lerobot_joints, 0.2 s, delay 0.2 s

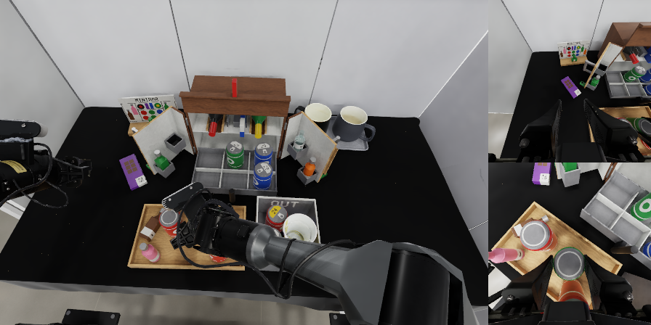R joints 63 107 -70 -23 36 43, 241 63 71, 40 30 -87, 60 -80 0, 51. L joints -3 57 -52 -1 44 0, 297 299 224, 69 -2 -73, -3 -100 1, 39. Camera 21 -49 638, 57 1 -82, 2 -100 0
{"right_j1.pos": 63.4, "right_j2.pos": 106.7, "right_j3.pos": -70.4, "right_j4.pos": -23.0, "right_j5.pos": 35.9, "right_j6.pos": 42.9, "right_grip.pos": 52, "left_j1.pos": -3.1, "left_j2.pos": 57.4, "left_j3.pos": -52.3, "left_j4.pos": -0.5, "left_j5.pos": 43.9, "left_j6.pos": -0.4, "left_grip.pos": 39}

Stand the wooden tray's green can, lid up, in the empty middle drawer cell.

{"right_j1.pos": 63.2, "right_j2.pos": 106.6, "right_j3.pos": -70.3, "right_j4.pos": -22.6, "right_j5.pos": 35.8, "right_j6.pos": 42.5, "right_grip.pos": 44, "left_j1.pos": -3.1, "left_j2.pos": 57.4, "left_j3.pos": -52.3, "left_j4.pos": -0.5, "left_j5.pos": 43.9, "left_j6.pos": -0.4, "left_grip.pos": 40}
